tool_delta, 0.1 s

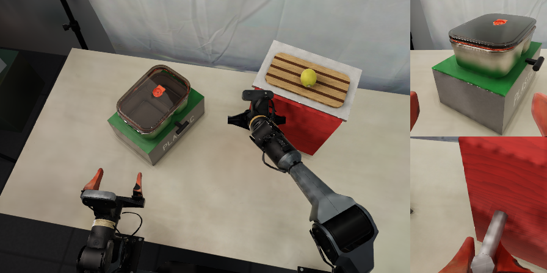R 147 789 447, 0 74 67, 100 1 -1, 13. L -234 776 247, 11 18 98, 99 6 -12, 99. Camera 970, 0 90 43, 100 0 0

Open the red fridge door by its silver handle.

R498498498500500500491
